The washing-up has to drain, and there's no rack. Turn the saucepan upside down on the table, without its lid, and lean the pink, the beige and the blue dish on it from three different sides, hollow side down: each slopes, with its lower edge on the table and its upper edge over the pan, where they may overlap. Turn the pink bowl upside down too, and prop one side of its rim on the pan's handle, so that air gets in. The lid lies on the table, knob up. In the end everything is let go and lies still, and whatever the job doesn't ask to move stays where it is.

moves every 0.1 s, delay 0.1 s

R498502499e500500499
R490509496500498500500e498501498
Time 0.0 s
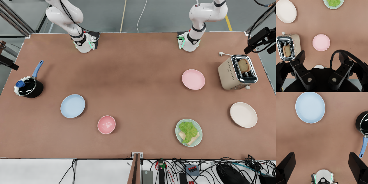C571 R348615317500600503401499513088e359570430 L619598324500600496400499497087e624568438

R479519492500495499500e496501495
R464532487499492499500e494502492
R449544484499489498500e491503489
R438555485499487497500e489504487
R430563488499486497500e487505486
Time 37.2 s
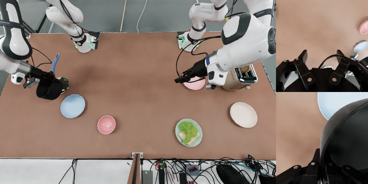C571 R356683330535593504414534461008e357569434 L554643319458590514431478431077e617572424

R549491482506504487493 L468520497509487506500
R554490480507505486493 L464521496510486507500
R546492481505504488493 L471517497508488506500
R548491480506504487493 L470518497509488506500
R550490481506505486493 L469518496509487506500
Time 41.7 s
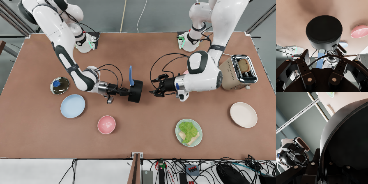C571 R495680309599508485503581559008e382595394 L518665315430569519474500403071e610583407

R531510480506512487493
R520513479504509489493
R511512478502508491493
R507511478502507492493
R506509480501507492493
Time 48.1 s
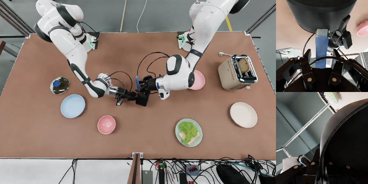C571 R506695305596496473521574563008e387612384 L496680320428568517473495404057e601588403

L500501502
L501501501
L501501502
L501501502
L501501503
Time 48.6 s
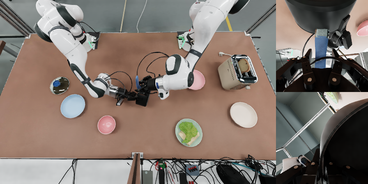C571 R506695305596496473521574563008e387612384 L496680320428568516473494404055e601588403

L502501503
L503501503
L503500503500500500495
L502498502500500500495
L502497502
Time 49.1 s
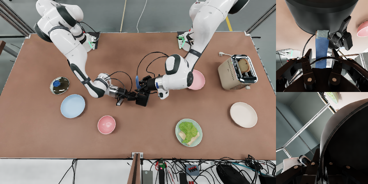C571 R506695305596496473521574563008e387612384 L496681321429568516474494404052e601588403

L502497501
L502497501
L502497501
L502498501
hold
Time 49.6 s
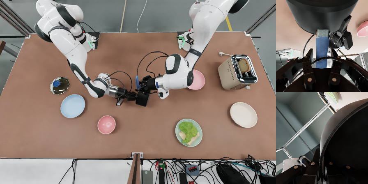C571 R506695304596496473521574563008e387612384 L496680321429568516473494404050e601588404

hold
hold
L500501499500500500460
L500500500500500500460
L499500500500500500460
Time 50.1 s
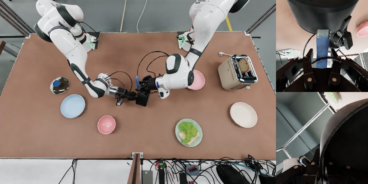C571 R506695305596496473521574563008e387612384 L496680321429568515474494404040e601588404

L499500500500500500468
L499500500500501500470
L499500500500501500470
L499500500500501500470
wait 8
R500500499500500500528
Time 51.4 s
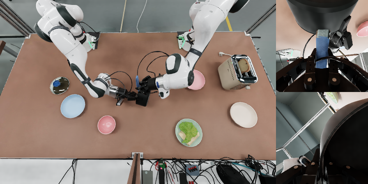C571 R506695305596496473521574563008e387611384 L496680321429568515474494404029e601588404

R500500499500500500528
R500500499500500500528
R500504501500500500515 L499499498
R499507503 L499499497
R499508503 L499499497
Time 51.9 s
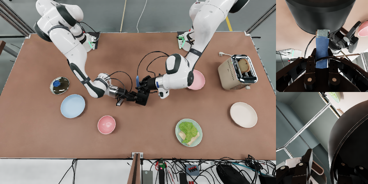C571 R506693304596495473522574563036e387611384 L496681322429568516472494404029e601588404

R499508503 L499499497
R499507503 L499499497
R499507502 L499498497
R500505501 L499498497
R500503501 L499498497
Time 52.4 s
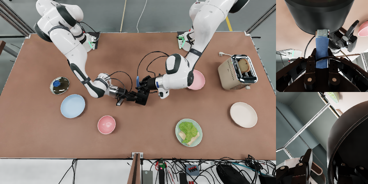C571 R506694304596495473522574564036e387611384 L496681322429568516472494404029e601588404

L499499498
hold
hold
R486499504
R471500508
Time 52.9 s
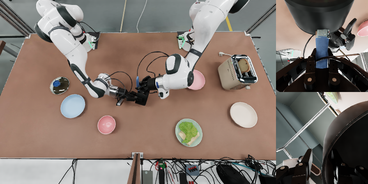C571 R506695305596496473521574564036e387612383 L496680321429568516473494404029e601588404

R457501512
R462498511
R458493512500499503500
R457489513499498505500
R452486514499498507500
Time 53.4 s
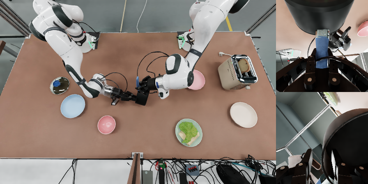C571 R495698306596495472522574563036e382609383 L496680321429568516473494404029e601588403

R462487513500498506500
R460484510500498509500
R459483507499497512500
R457482504500496515500
R453482499500497519500
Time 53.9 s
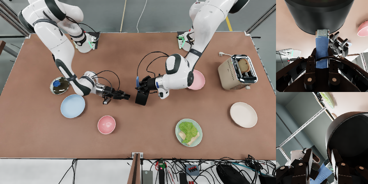C571 R481695307597503475513578561036e376600388 L496680321429568516473494404029e601588403

R451481497499498521500
R458483498499499518500
R457486498499499519500
R455490497499499521500
R461493497500500518500
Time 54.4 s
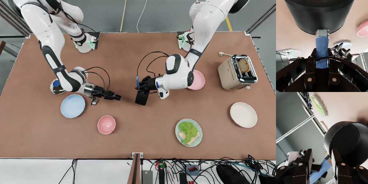C571 R466690303595524478493582557036e373590396 L496680321429568516473494404029e601588403

R459493494499501519500 L493501503501503494490
R457495493498502520500 L485501507501506488490
R464497495498502517500 L483500507501507488490
R462497492498503518500 L476503511500509487490
R459499491498504521500 L474508513498512485490
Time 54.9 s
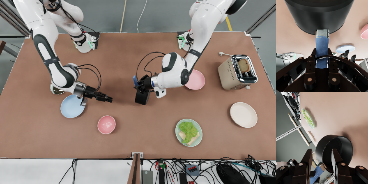C571 R452689299587543477474581553036e371585402 L493680323437575519468497405029e598590403

R467499493499504517500 L481510510498510488490
R467499490498506518500 L478512513496511487490
R464501487497507520500 L478516515495513485490
R461506483497509523500 L479518521493515483490
R461507480497511524500 L477518524492516482490
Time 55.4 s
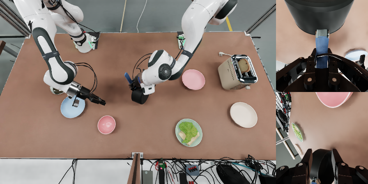C571 R439691294574561471458575551036e372582405 L484684328454586521455498411029e590594403

R467510478498514523500 L479520527490516482490
R473513475499517521500 L482522529489517482490
R483522473501519519500 L486524530489517482490
R489532471503521517500 L489526531488517482490
R495528475502516511500 L495520521492512487490
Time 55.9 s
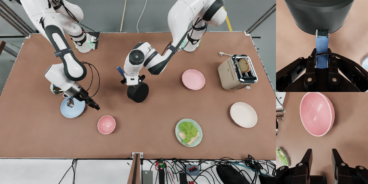C571 R428697287548578461447562559036e377583406 L476690339478596515438498422029e579599407

R500531472502516509500 L499520519492511488490
R503534470502516508500 L503520518492511489490
R502532470502516507500 L505520517492511489490
R504521475501512505500 L507525522489513487490
R503510480499508503500 L510529526487514486490
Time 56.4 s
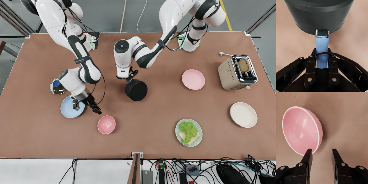C571 R428710282531586459452551571036e387591401 L472696348492600506428498431029e572601412

R500500483498505501500 L513534529484516485490
R498495486497503500500 L516536530483517486490
R497494488498503500500 L522538529482517487490
R498495490498503500500 L527537527482518487490
R498496492 L533535524482518488490
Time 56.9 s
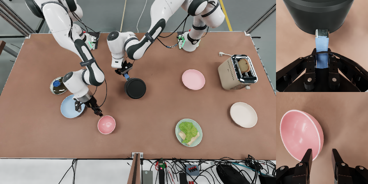C571 R429712279528586458454551573036e391594399 L471708359508599486416498445029e566601421

R500499495 L537534522481518488490
R500501497 L540532519482517490490
R501502499 L541528516483516491490
L538520512487513492490
L534516507489509493490
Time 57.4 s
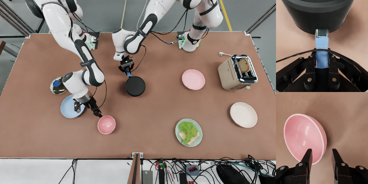C571 R429711277527586456455551573036e391594399 L477722368513591461407497463029e563599430

L530512504490506493490
L527511502491504494490
L525508500492503495490
L521508498493502495490
L519508496493501495490
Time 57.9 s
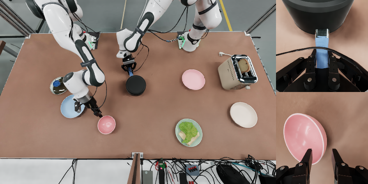C571 R429712277527586456455551573036e391595399 L481728371513586450405498470029e561599435

L518508495493501495490
L517508495493500495490
L517508495493500495490
L516508494493500495490
L516506494495500495490
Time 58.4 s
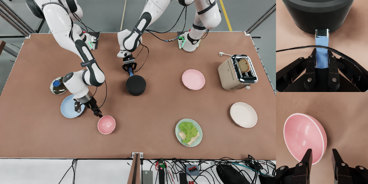C571 R429712277527586456455551573036e391595399 L481731372514582445404497471029e559601438

L515503494496499495490
L515501493497499496490
L514500493498499496490
L514500493498499496490
L514500493498499496490
L514500494498499496490
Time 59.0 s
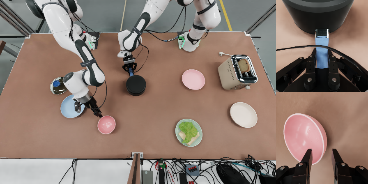C571 R429712277527586456455551573036e391595399 L482732372515581443404498472029e558602439

L512499496498499497490
L509499498
L507499500
L506499501
L505499501
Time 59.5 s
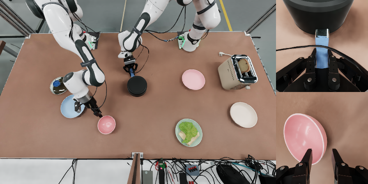C571 R429712277527586456455551573036e391595399 L484733370517579441404499471029e558603439

L504499501
L503498501
L503498501
L503498501
L503498501
L502499501
L502499501
L501498501
L500498501
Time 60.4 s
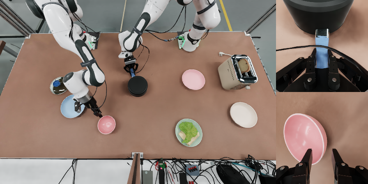C571 R429712277527586456455551573036e391595399 L485733370518579441404500471029e558602440

L499499501
L498499501
L498499501
L497500501
R502510496 L498500501500500500531
R505520490 L498500501500500500531
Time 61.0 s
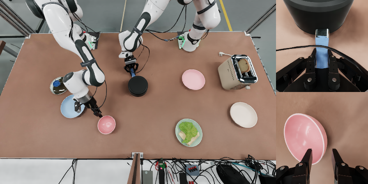C571 R429711277527586456455552573036e392595398 L486732370518579442404500471029e558602440

R509530485 L498500501500500500531
R512539479 L497500501500500500523
R514538476 L497488504501501500507
R513533475 L498475507
R511528476 L498462510
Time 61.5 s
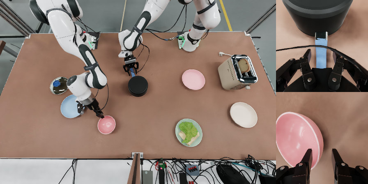C571 R431719276526587458453550573036e394599395 L485730370518579441404499470059e559600440

R508520478498501498500 L500464510
R507516480498501497500 L512466508502501496500
R507515482498501497500 L525469506504500493500
R507515483498501497500 L534471505505499492500
R506513485 L527481505505500494500
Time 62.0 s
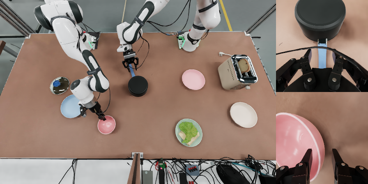C571 R432725273526587458453550573036e395605392 L487715372520578440405501470057e565593441

R506513486 L532490502506500493495
R505512486 L539500498508500492495
R505512486 L547505494509499491495
R505511486 L540506494508499493500
R505511487 L541506494509500493500
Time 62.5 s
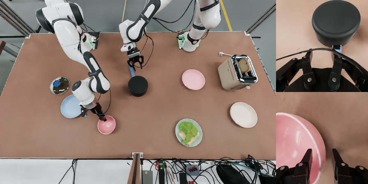C571 R433726271526587457453550573036e396607391 L500711371529578444406512468052e571587441

R505511487 L542505495509500493500
R504511487 L546505495510500493500
R504511488 L539504496509500495500
R504510488 L540504496510500495495
R504509489 L541504496511500495495
